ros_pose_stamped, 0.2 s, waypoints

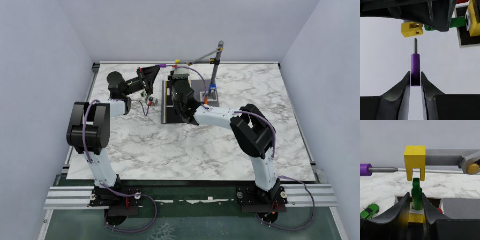R 486 43 213, 100 5 5, 5 -100 1, 14. L 478 128 253, 37 -93 9, 23 -1 -97, 13. Camera -108 40 840, 49 -1 -87, -1 -100 0
right_pose: {position: {x: 0.4858, y: 0.0430, z: 0.2129}, orientation: {x: -0.689, y: -0.021, z: -0.724, w: 0.013}}
right_gripper: {position: 0.0139}
left_pose: {position: {x: 0.4782, y: 0.1281, z: 0.2525}, orientation: {x: -0.054, y: 0.671, z: -0.707, w: 0.215}}
left_gripper: {position: 0.0126}

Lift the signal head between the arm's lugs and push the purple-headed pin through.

right_pose: {position: {x: 0.4854, y: 0.0439, z: 0.2171}, orientation: {x: -0.689, y: -0.019, z: -0.724, w: 0.012}}
right_gripper: {position: 0.0000}
left_pose: {position: {x: 0.4785, y: 0.1270, z: 0.2488}, orientation: {x: -0.058, y: 0.673, z: -0.707, w: 0.211}}
left_gripper: {position: 0.0000}
